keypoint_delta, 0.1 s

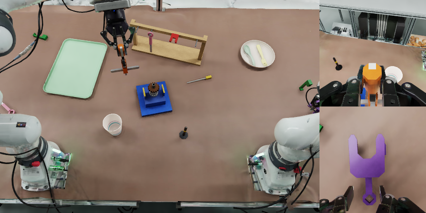R 797 1028 476, -1 100 1, 73 1 -69, 47. L -133 712 578, 19 50 -85, -98 0 -21, 22. Camera 1100, 2 90 44, 100 -2 0

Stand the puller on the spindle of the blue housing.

R499523497497501504504501498 L500500500521500505479500495
